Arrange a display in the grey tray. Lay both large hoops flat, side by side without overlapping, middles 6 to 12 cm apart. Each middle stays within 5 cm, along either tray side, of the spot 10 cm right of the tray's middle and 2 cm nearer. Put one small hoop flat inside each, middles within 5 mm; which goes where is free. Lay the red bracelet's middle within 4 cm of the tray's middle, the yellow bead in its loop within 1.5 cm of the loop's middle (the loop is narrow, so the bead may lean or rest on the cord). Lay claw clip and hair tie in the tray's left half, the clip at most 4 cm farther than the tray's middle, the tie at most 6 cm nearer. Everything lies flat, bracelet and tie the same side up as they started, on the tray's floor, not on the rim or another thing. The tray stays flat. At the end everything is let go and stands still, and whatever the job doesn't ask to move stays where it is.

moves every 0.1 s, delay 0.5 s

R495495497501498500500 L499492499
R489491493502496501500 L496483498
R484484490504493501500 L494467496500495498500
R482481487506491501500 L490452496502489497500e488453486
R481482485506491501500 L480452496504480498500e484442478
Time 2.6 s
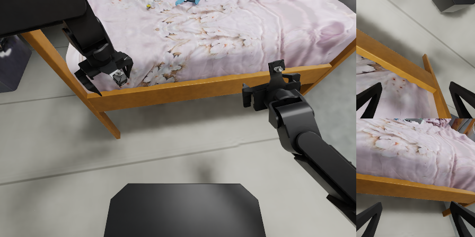C562 R565594336500536593594469512099e616586235 L449598332502600500429501430099e399518292

R480485483504490501500 L472459487501475500500
R479484484504490501500 L469473479499474499500
R481484484504491501500 L470477473498474497500
R479484484505490501500 L470477472499475496500
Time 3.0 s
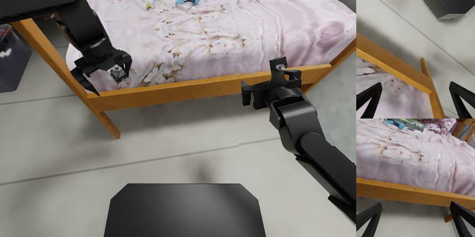C562 R561588335495530595594470515099e616586235 L450590329506600496433501426099e397514291

R479485484504490501500 L471480469499475495500
R481485484504491501500 L471485466499474495500
R480483485505490501500 L473486465499475495500e466516439
R480483485505490501500 L475486465499475494500e469523437
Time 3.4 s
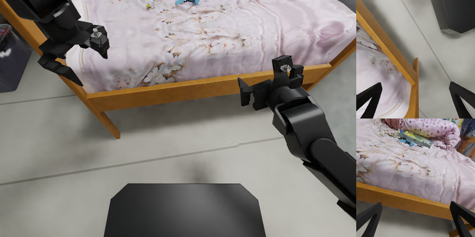C562 R554579330482521596592469523099e618584234 L443574325511599501464505407099e390496279

R481482486505491501500 L478486467500475492500
R485485489503493501500 L479487468500477494500
R488487492503495500500 L481483472501479495500
R493493495502497499500 L487487478501486496500
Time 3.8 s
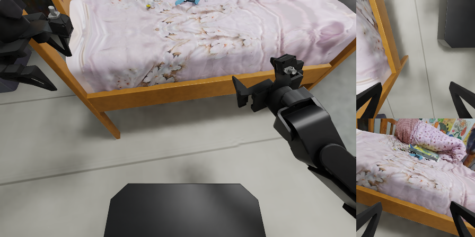C562 R546572325470512595589469532099e619583234 L431566314516599505503504400099e378493259

R496498497 L492490486502492497500
L498493494501497498500
L501495498
L501496499
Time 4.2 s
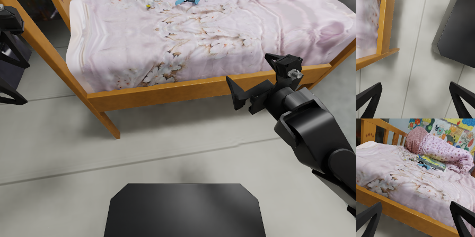C562 R540566321460506592586468540099e620582235 L420562302520598509540501408099e368501236

L501496499
L501496500
L501496500
L500498500
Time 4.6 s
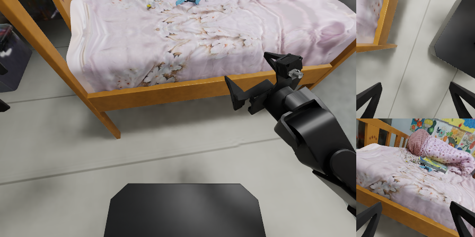C562 R538565320459505591586468541099e620582235 L417559297521597512550500413099e367505226

hold
hold
B504497497
B508495494
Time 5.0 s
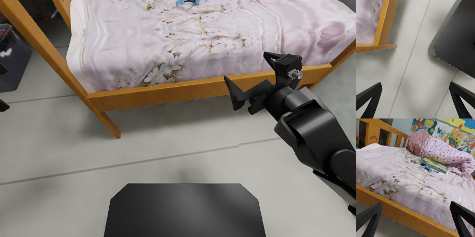C562 R538565320458505591585467541099e620582235 L417559297521597512550500413099e367505226

B512492493
B515489491
B517488491
B517487491
B517487491
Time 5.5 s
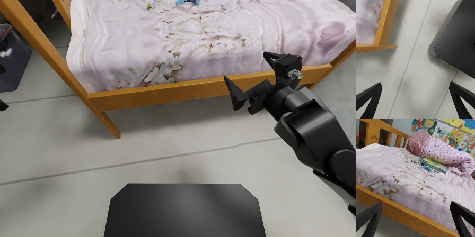C562 R538565320458505591585467541099e621582235 L417559297522597512550500413099e367505226

B517488491
B517488491
B517488490
B517488491
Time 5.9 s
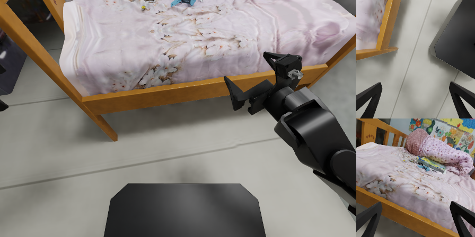C561 R539566320459505591585467540099e621583235 L418560299522597512549500413099e367506228

B517487491
B517487491
B517487491
B517488490
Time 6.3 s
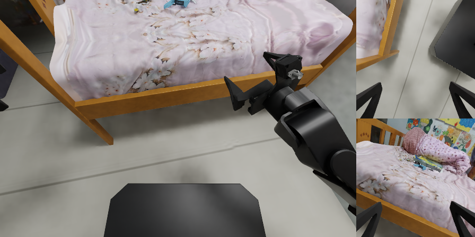C561 R541565322459505591585467540099e622582237 L420559300522597512549500413099e368505229

B517488490
B517488490
B517488491
B517488491
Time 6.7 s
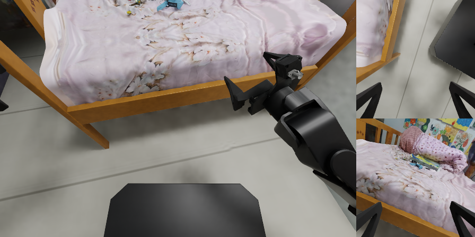C561 R538560321460505592586467539099e619577234 L417554300522597512548500412099e365500230

B517488491
B517488491
B517487491
B517487491
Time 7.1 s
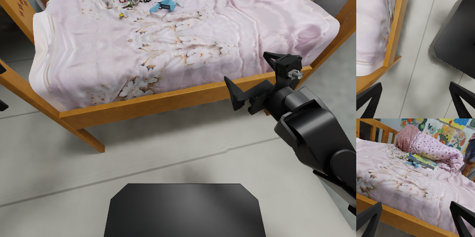C562 R539565320459505591585467540099e621582235 L418559298522597512549500413099e367506227

B518487491
B518488491
B518488491
B517488491
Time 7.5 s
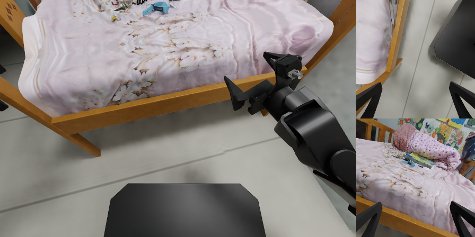C561 R538565321459505591585467540099e620582236 L417559299522597512549500413099e366505228

B517488490
B517488491
B517488491
B517488491
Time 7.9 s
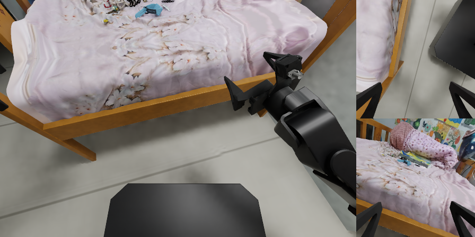C561 R541565324460505591586467540099e622582238 L419559302522597512549500413099e368505232

B517487491
B517487490
B517487490
B517488490
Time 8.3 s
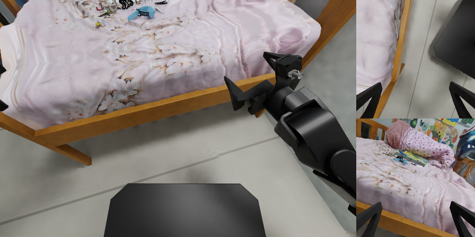C560 R539564322460505591586467540099e620581237 L418558301522597512549500413099e366504231

B518488491
B518488491
B517488491
B517488491
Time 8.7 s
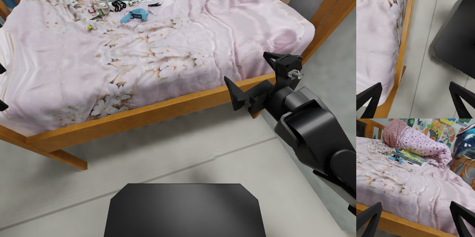C561 R538566320460505591586467540099e619583235 L417560299522597512549500413099e365506229

B517488491
B517488491
B517488491
B517488490
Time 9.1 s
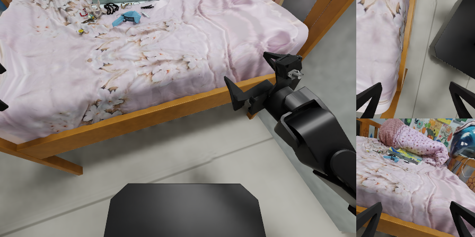C561 R540564321458505591585467541099e622581236 L419558298522597513550500413099e369505226

B517488490
B518488490
B518488491
B518487491
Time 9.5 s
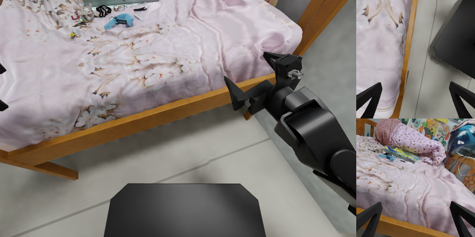C562 R539565321458505591585467541099e621582237 L418559298522597513550500413099e367505226

B517487491
B517487491
B517488491
B517488491
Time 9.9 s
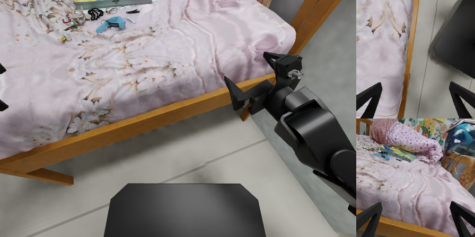C561 R539565320459505591585467540099e621582235 L418559299522597512549500413099e367505228

B518488491
B518488491
B518488490
B517488490
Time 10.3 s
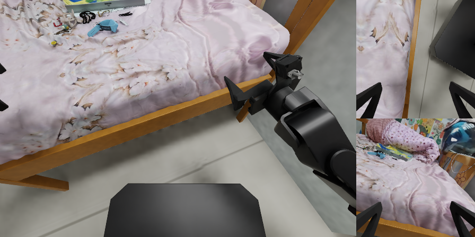C561 R538566323458505591585467541099e620583238 L417560300522597512550500413099e366506229

B517488491
B517488491
B517488491
B517488491
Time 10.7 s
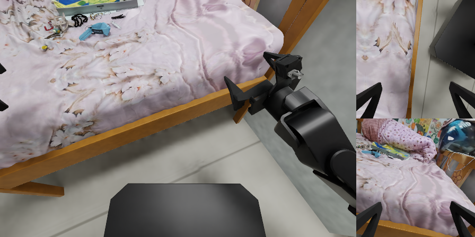C561 R539563321459505591586467540099e620580236 L418557300522597512549500413099e366504229

B517488491
B517488491
B518488491
B518488491
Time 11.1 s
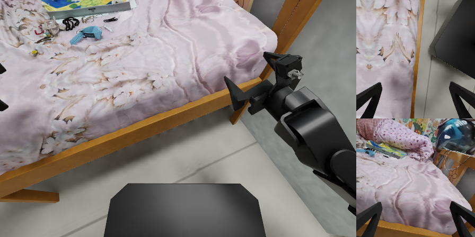C561 R537566324458505591585467541099e620583240 L417560301522597513550500414099e366506229

B518488490
B518488490
B517488491
B518493494
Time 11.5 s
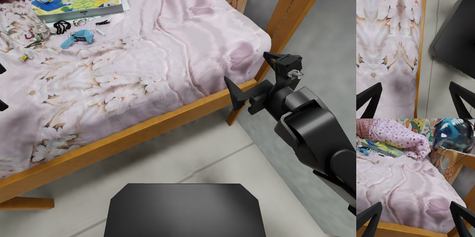C561 R540565321458505591585467541099e622582236 L419559298522597512550500413099e368506227

B518497496
B519502498
B520504499
B520505500
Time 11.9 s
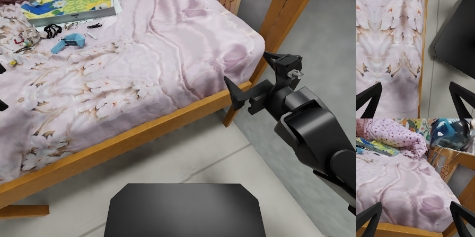C561 R539567322458505591585467541099e620584238 L418561300522597512550500413099e366507228

B520506500
B520506500
B519506500
B519506500
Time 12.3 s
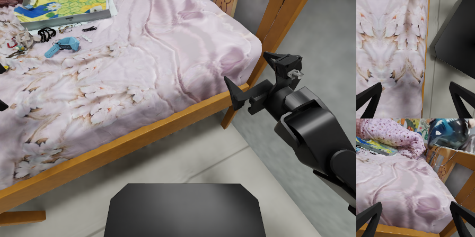C561 R537566323458505590585467542099e620583239 L417560299522597513551500414099e366506227

B519506500
B519506500
B519506500
B519506500
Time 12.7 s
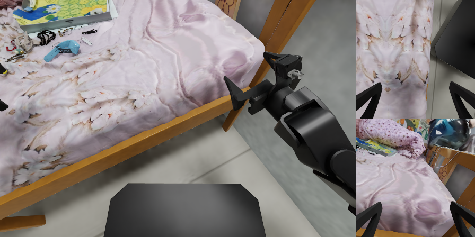C561 R539564320458505591585467541099e620581236 L418558298522597512550500413099e367504227

B519507500
B519507500
B519507500
B519507500
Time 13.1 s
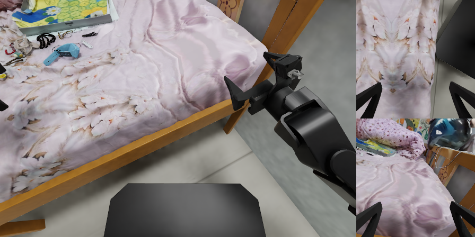C561 R540565317459505591585467540099e622582232 L419559296522597512549500413099e368505225

B519507500
B519507500
B519507500
B519507500
